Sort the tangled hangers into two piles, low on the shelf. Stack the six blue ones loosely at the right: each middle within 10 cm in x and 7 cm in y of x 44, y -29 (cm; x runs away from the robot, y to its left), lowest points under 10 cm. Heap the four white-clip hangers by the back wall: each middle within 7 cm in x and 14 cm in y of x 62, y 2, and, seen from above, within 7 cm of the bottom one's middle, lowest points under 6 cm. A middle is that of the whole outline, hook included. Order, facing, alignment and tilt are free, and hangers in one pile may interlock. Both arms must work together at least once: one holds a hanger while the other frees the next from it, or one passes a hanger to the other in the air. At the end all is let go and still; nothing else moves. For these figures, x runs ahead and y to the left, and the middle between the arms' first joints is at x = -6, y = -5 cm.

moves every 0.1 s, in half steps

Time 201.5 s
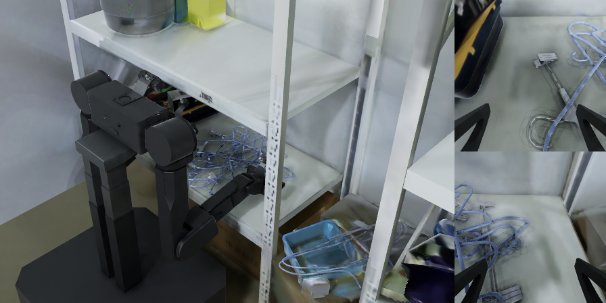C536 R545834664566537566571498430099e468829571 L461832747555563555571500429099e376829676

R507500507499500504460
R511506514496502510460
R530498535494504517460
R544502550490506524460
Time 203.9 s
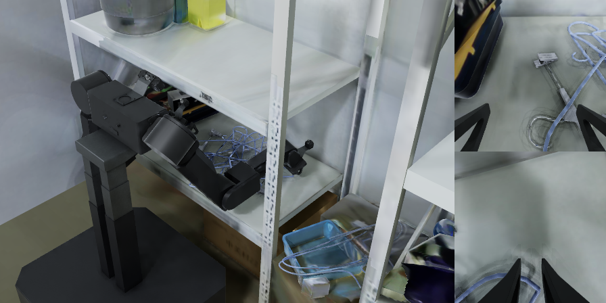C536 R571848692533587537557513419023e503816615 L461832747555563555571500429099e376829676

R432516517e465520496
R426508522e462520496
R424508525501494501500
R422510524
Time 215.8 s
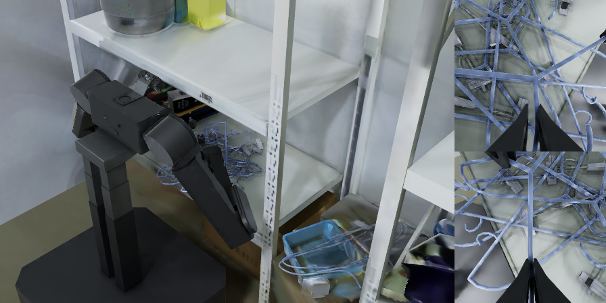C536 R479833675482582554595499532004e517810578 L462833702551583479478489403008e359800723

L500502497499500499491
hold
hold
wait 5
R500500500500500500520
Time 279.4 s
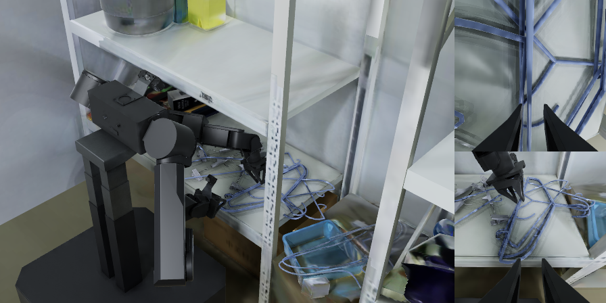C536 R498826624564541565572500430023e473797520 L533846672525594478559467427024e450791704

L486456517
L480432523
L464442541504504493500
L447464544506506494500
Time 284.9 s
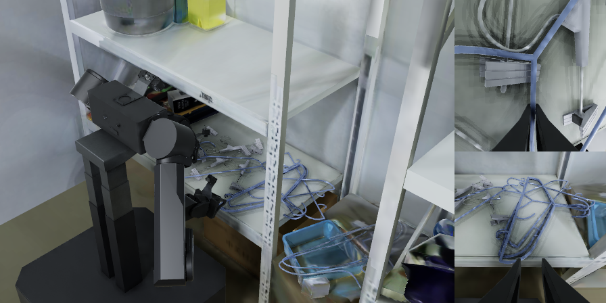C536 R498826624564541565572500430023e473797520 L468851710529594482546470416005e382790737

L500502497
L499478496
L499454496
L503432500
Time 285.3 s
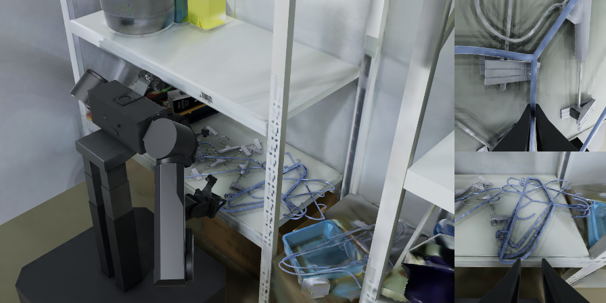C536 R498826624564541565572500430023e473797520 L466849709525595481547471417005e382790737

L513418501501504493496
L511438509501502493496
L507466510503500494496
L503480508e493500499
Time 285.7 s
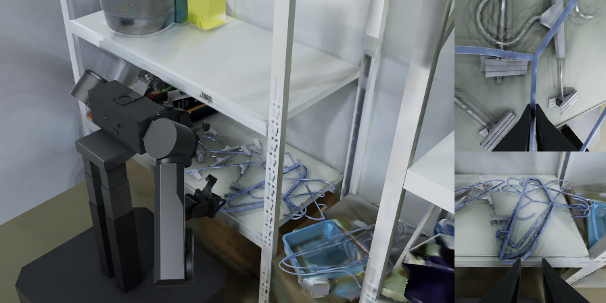C536 R498826624564541565572500430023e473797520 L467842708526595481546471416005e383787739

L504480507e493500499
L508480506501500493496
L501488499
L501490501
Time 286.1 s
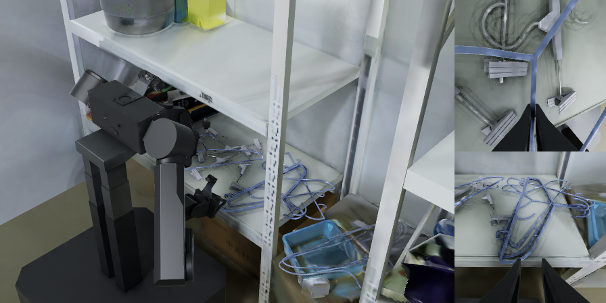C536 R498826624564541565572500430023e473797520 L468840709527594482546470416005e383787739

L500494503
L499496504
hold
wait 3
L510500493
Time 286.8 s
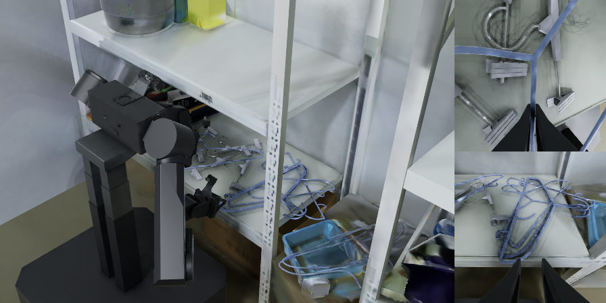C536 R498826624564541565572500430023e473797520 L468839710528594482546470416005e383787739

L521500487
L544500470501500501496
L567500456501498501496
L567498459
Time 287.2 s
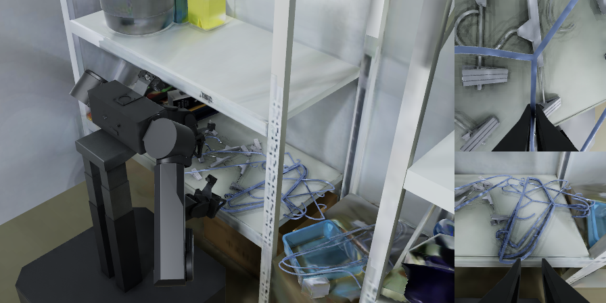C536 R498826624564541565572500430023e473797520 L475839702528594481547470417005e392790737

L561500473
L559504478504496504496
L568504472503494506496
L557498472
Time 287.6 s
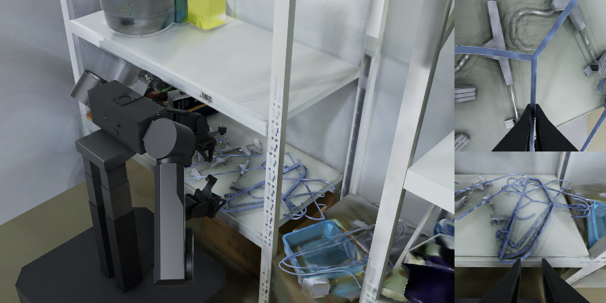C536 R498826624564541565572500430023e473797520 L486839695527594482549470418005e405793733

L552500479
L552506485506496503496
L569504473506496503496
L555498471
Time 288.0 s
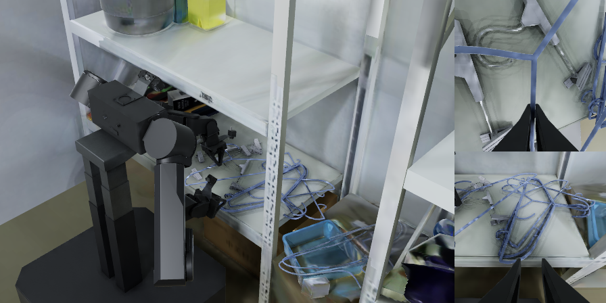C536 R498826624564541565572500430023e473797520 L495839689527595482550471418005e417793729

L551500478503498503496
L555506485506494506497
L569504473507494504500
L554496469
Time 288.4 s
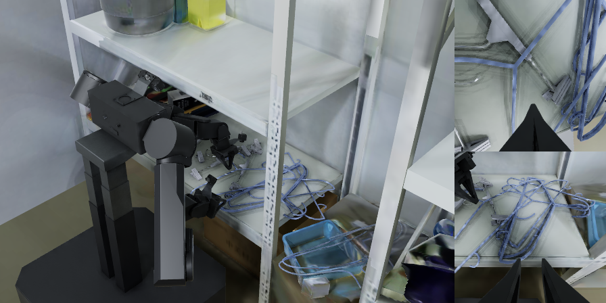C536 R498826624564541565572500430023e473797520 L505838682526595484552472419000e427793724

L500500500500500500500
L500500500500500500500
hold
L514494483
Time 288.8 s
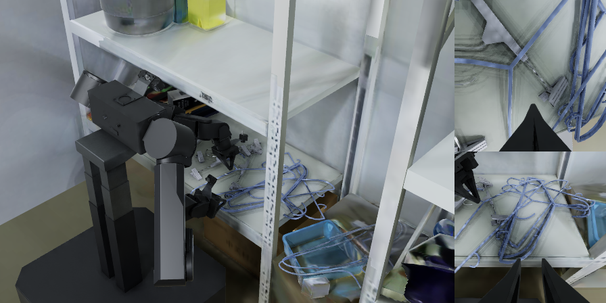C536 R498826624564541565572500430023e473797520 L505838683526595484553472420000e429793723

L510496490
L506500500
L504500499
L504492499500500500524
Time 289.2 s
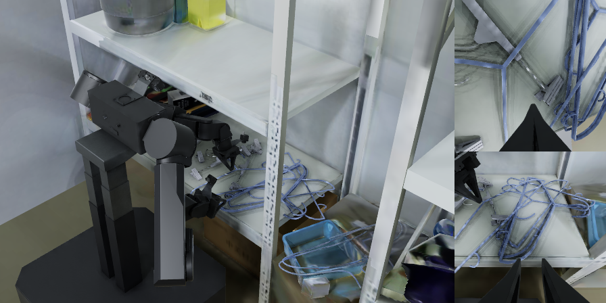C536 R498826624564541565572500430023e473797520 L506838681526595483552472419003e430793723

L503482500500500500524
L489474500500502500518
L477464500
L453480493499508499500
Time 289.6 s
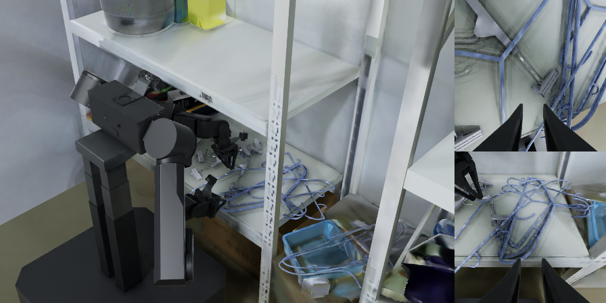C536 R498826624564541565572500430023e473797520 L504834680525595482552471419023e429792724

L436504495499510501500e459494530
L438516497499508504500e457498525
L452520494500508503500
L465522490497506500500
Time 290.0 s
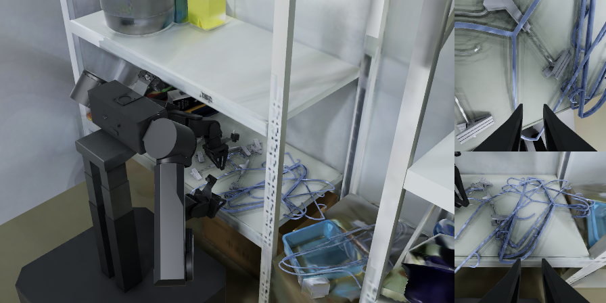C536 R498826624564541565572500430023e473797520 L495836680523595480549471418023e423791728

L465526490
L469522497500502503500
L476516498
L480512497500504500500
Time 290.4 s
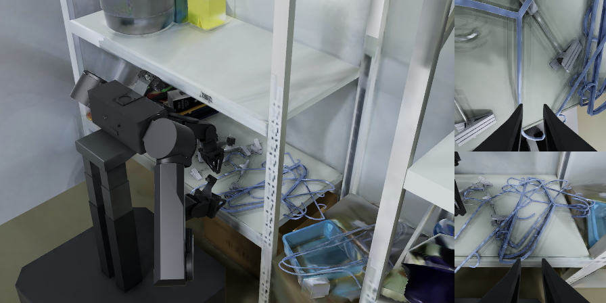C536 R498826624564541565572500430023e473797520 L491839680522595479548471417023e420794727

L482516496
L483518497
L486520497
L486518500
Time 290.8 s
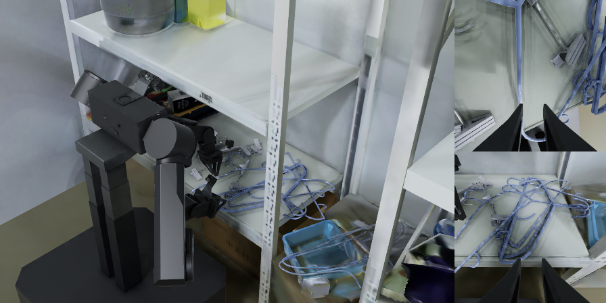C536 R498826624564541565572500430023e473797520 L490842679522595478547470417023e418795727

L487514501
L490510504
L492508503
L492508503
L492506503
L492508503
L493506501
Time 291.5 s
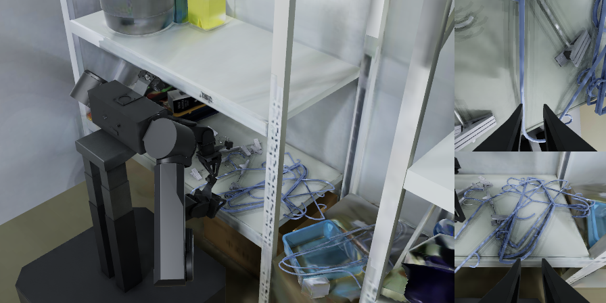C536 R498826624564541565572500430023e473797520 L489843679522595478547470417023e417796727

L496504501
hold
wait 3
L496506504
L493512507
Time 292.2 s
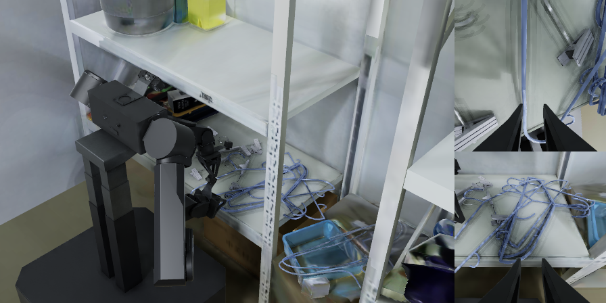C536 R498826624564541565572500430023e473797520 L488844679522595479547471417023e416796727

L493522507
L497524503
L500524503
L500522506
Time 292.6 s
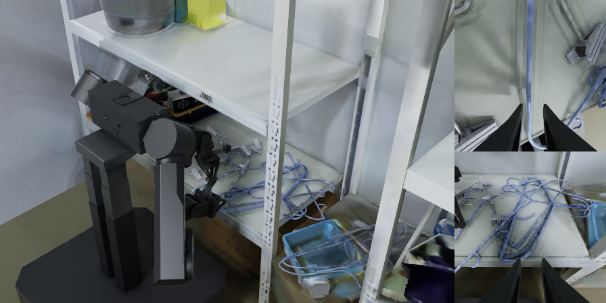C536 R498826624564541565572500430023e473797520 L487847679522595478546470416023e414798726

L501514504
L501514504
L506514503
L506518500
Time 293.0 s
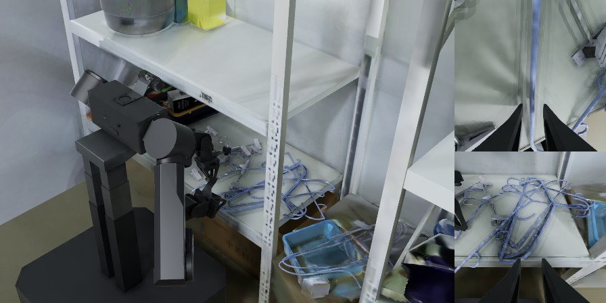C536 R498826624564541565572500430023e473797520 L487850679522595478546470416023e413799726

L504514499
L504508501
L504502501
L504502501
L504502501
L506502500
L506502500
L504502501
L504502501
L504502501
L504502501
L504502501
L503504500
L503504500
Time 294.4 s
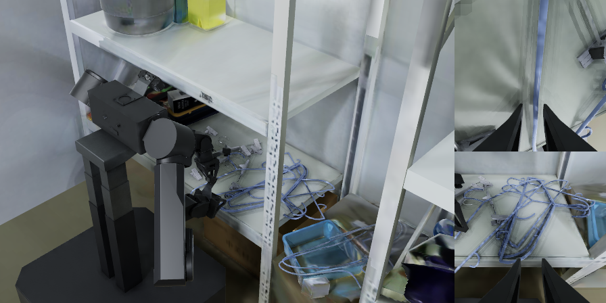C536 R498826624564541565572500430023e473797520 L487851679522595479547471417023e413800725

L503502500500498503477
L503502500500498503477
L506498497500500500491
L504498499
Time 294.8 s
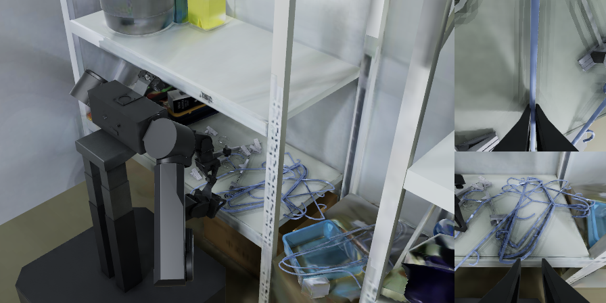C536 R498826624564541565572500430023e473797520 L487852680521595479547471417005e414800725

hold
hold
L504480499500498500496
L507462499499496501496
L506448497
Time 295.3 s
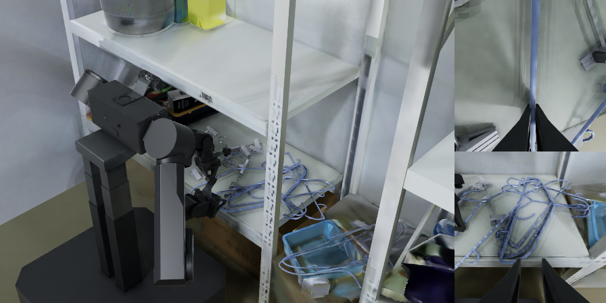C536 R498826624564541565572500430023e473797520 L486850680518596479551473419005e415799725

L508438497500502494496
L509454494500504492496
L504476493500506494496
L500488494
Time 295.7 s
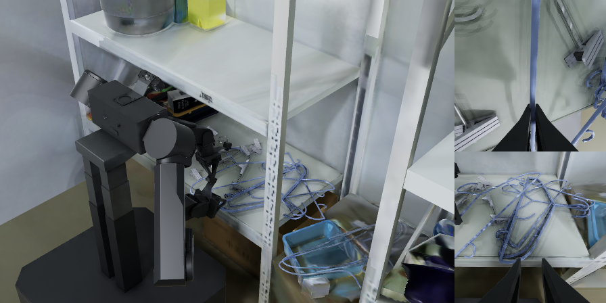C536 R498826624564541565572500430023e473797520 L487845680520596479551472418005e416796727

L501488496
L503488497
L503488497
L501490499
L499494499
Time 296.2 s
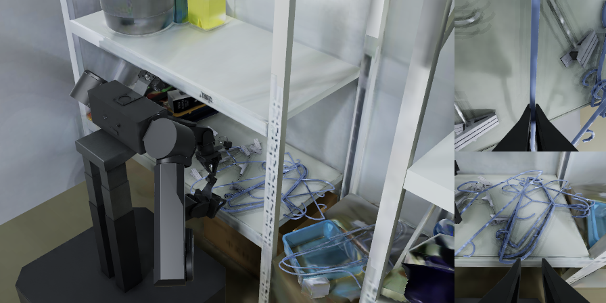C536 R498826624564541565572500430023e473797520 L488843680521596479549472418005e417796727

hold
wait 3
L510500496
L520498489500498503496
L543496478501496504496
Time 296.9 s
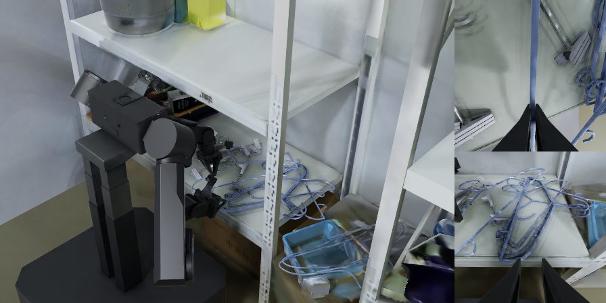C536 R498826624564541565572500430023e473797520 L490842678521596479549471418005e420795726

L562496466503496506496
L550502476503496506496
L550504482503494508496
L552506482503492511496
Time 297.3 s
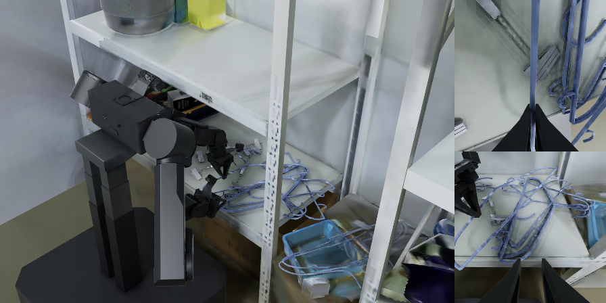C536 R498826624564541565572500430023e473797520 L500840671518596480552474419005e433793720

L565502478504492510496
L565500466504494507496
L554510478503494508496
L541516487503494508496
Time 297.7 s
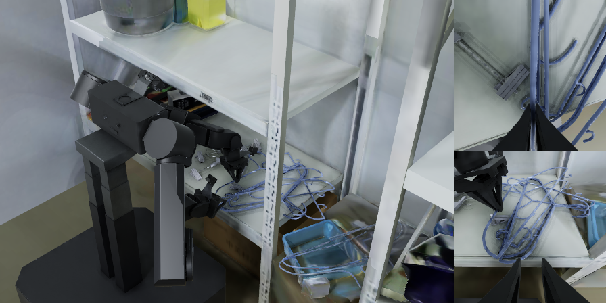C536 R498826624564541565572500430023e473797520 L512839664515597481555476420005e445790712

L534514497503492508496
L525516497503494506496e530484479
L520520497503496506496e523488483
L516520504504496504496
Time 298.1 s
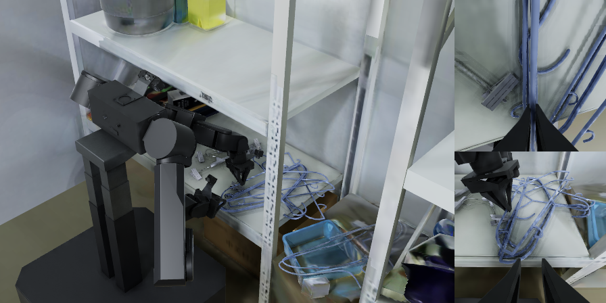C536 R498826624564541565572500430023e473797520 L516840662512598482557478421005e450788708

L514520503503496503496
L513518499
L507522501
L504524501
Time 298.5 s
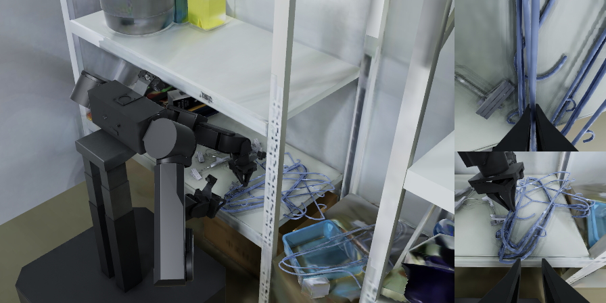C536 R498826624564541565572500430023e473797520 L518842662512598483557479420005e452787706

L500524506501496504496
L497522500501496504496
L497516497
L496514496
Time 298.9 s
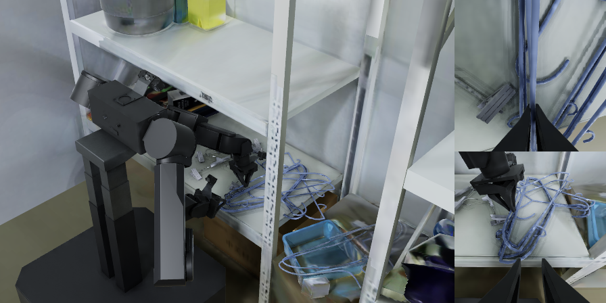C536 R498826624564541565572500430023e473797520 L519842663512598484557480420005e452788706

L496516499
L496516499
L496514499
L496512499
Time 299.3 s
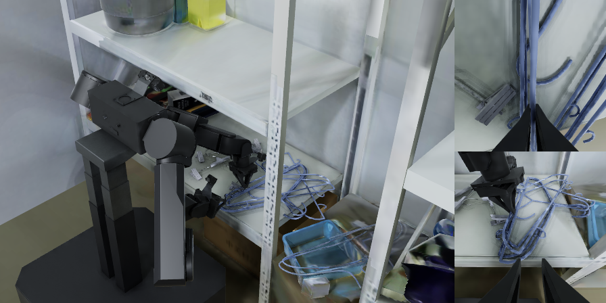C536 R498826624564541565572500430023e473797520 L518844662511598484558480421005e452788705

L500506500
hold
hold
hold
hold
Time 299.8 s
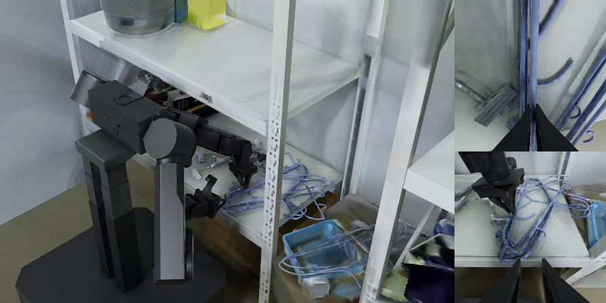C536 R498826624564541565572500430023e473797520 L518844663511598484558480421005e452789705

L500500500500500500520
L500500500500500500520
L500500500500500500516
hold
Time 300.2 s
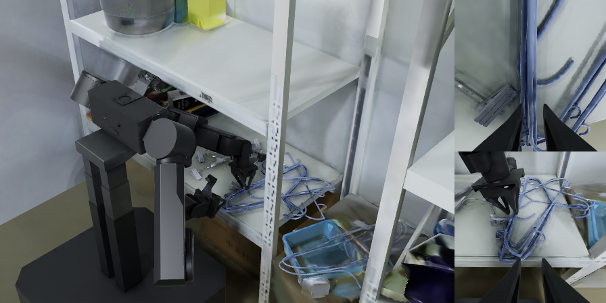C536 R498826624564541565572500430023e473797520 L518844663511598484558480421023e452789705

hold
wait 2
L497488503
L496476504
L491454520501500499500
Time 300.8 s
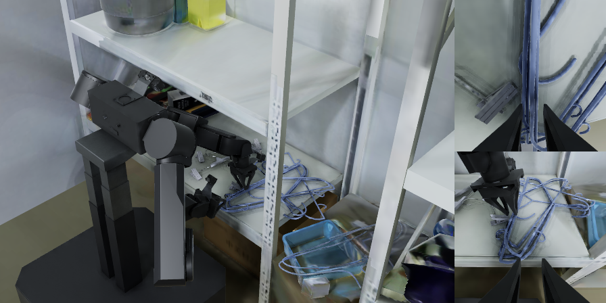C536 R498826624564541565572500430023e473797520 L517843662509598483559481422023e451788706

L487432530504500496500
L481442558509496492500
L471466568511494492500
L464484563511494494500
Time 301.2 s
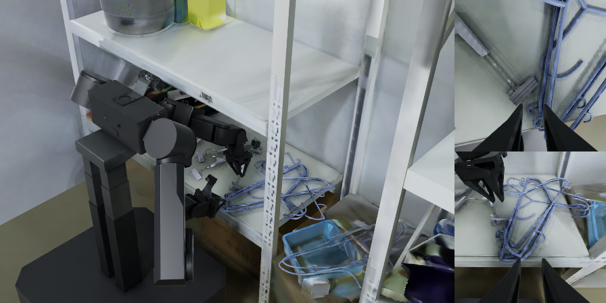C536 R498826624564541565572500430023e473797520 L513836672512599490563484424023e448784714

L466488559510494493500
L467486561511494492500
L464488566513492493500
L474490545507496496500
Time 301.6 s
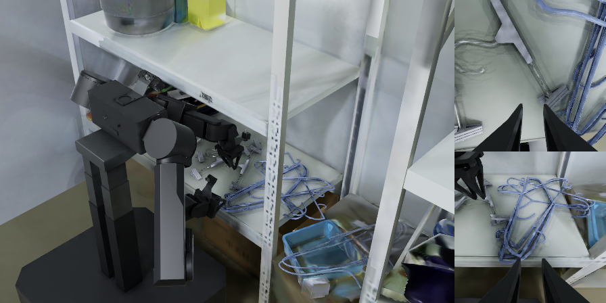C536 R498826624564541565572500430023e473797520 L506836684515599498568488427023e441784721

L477488542507496496500
L471488556510492493500
L464490569513492493500
L470492552507494496500
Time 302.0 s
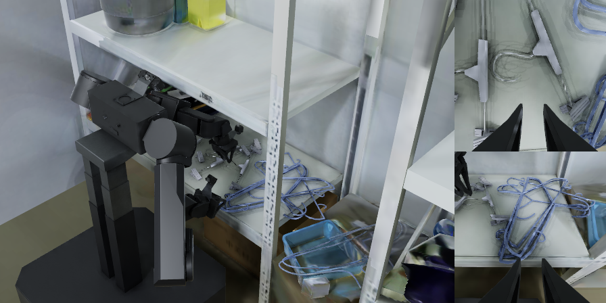C536 R498826624564541565572500430023e473797520 L501836695518598506572491431023e434783727

L474492542507496496500
L473490549510494493500
L464490561510492493500
L469494551507492496500
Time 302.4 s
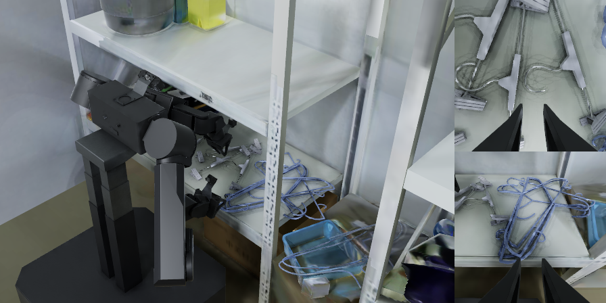C536 R498826624564541565572500430023e473797520 L496836706520597515575495434023e427782731

L469496542506494497500
L472492545509494494500
L463492559510490493500
L467496549506492497500e452512514
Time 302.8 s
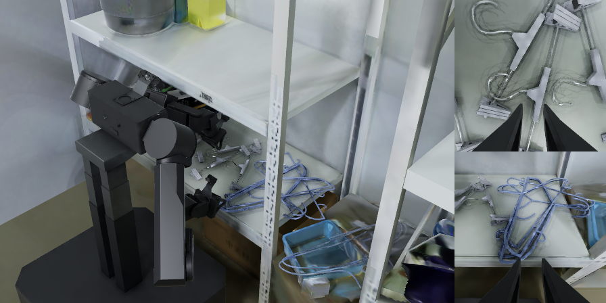C536 R498826624564541565572500430023e473797520 L490835717522595523579497438023e420783735

L470496544504492496500e453516510
L469500545504492496500
L462496561509490494500
L467492552507490496500
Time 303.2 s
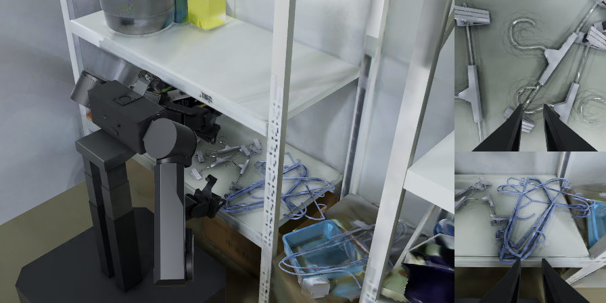C536 R498826624564541565572500430023e473797520 L484836727521593530582499443023e412784737

L472494542506492494500
L473494547509494494500
L466496551509492494500
L469494548507492496500e452518500
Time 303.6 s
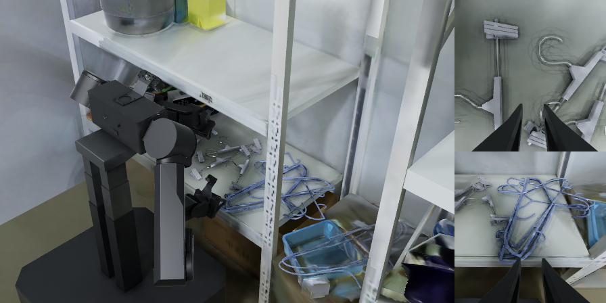C536 R498826624564541565572500430023e473797520 L479836737523590538585501447023e404786738

L479506530503494497500e460530489
L483524520499494499500
L483524525501494499500
L486514528503492497500
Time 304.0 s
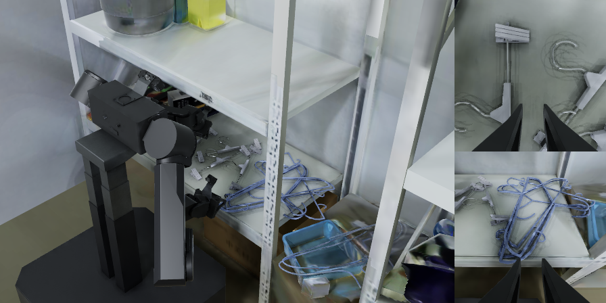C536 R498826624564541565572500430023e473797520 L477839740524589540586500449023e399791736

L487512521501494499500
L490508513
L491508511
L494508511e489518489
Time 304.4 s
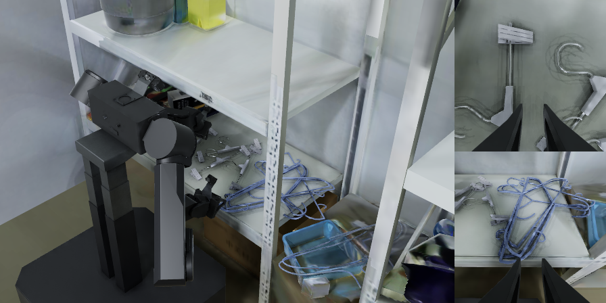C536 R498826624564541565572500430023e473797520 L477841742524588541586500449023e397793735

L493514510e487522484
L491520506497496500500
L500514503
L500504503
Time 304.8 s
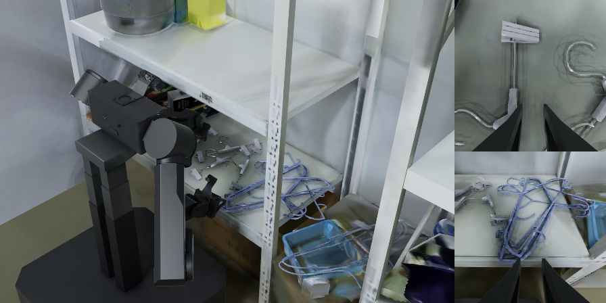C536 R498826624564541565572500430023e473797520 L475844743523588542586501450023e395796733

hold
hold
hold
hold
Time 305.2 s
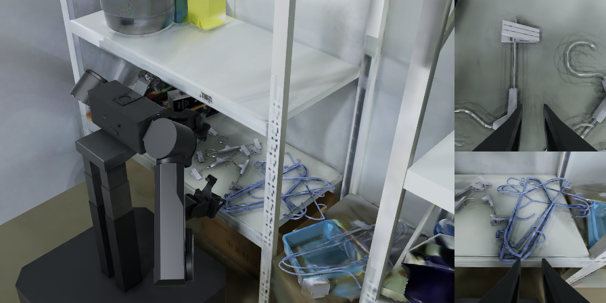C536 R498826624564541565572500430023e473797520 L475844743523588541587500450023e395796732

hold
hold
hold
L490504510
L483508517499502501500
